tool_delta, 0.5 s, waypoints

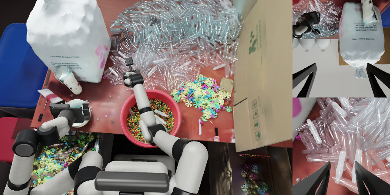R -112 1078 592, -21 80 56, 96 7 26, 44. L -287 735 285, -1 60 80, -100 -2 0, 89. Camera 1182, -1 92 38, 100 1 0

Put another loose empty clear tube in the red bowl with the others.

R460494532497494502486 L500500500500500500500
